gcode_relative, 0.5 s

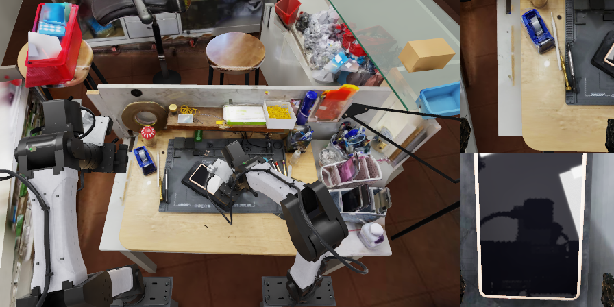R 316 -34 45, 21 26 -94, 83 -55 3, 93. L 274 279 312, 46 0 -89, -3 -100 -2, 94. Camera -88 -15 932, 52 -2 -85, -1 -100 2

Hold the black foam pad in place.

T1 G91 G1 X-38.4 Y-22.2 Z83.6 A0.7 B-1.1 C0.0 S94.0
